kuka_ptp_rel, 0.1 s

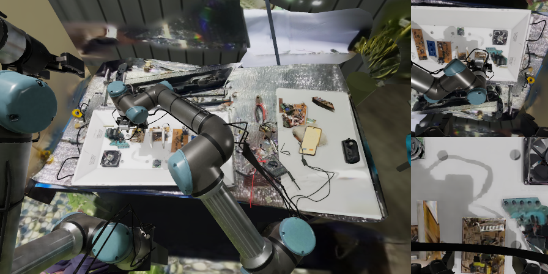R joints 131 -35 50 -106 -89 44, 544 342 53, 0 2 -100, 7 100 2, 79. L joints 73 -118 83 -84 -83 -16, 369 361 593, 49 -2 -87, -1 100 -2, 88. Camera -93 6 1002, 53 -2 -85, -4 -100 0

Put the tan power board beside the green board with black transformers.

R: PTP_REL {A1 -0.01, A2 -0.40, A3 -1.34, A4 1.75, A5 0.00, A6 -0.01}
R: GRIP(87.1)
